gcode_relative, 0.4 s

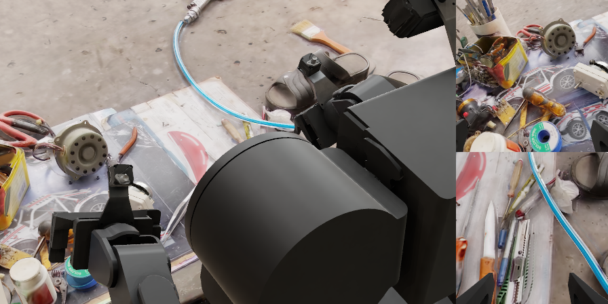R 494 -183 116, 65 7 -76, 17 -98 6, 59. L 434 223 165, 93 -1 -37, -14 -94 -32, 99. Camera -296 421 945, 65 -37 -67, -49 -87 0

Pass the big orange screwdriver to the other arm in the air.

T1 G91 G1 X-16.0 Y39.4 Z-16.3 A1.6 B6.5 C-2.3 S49.2
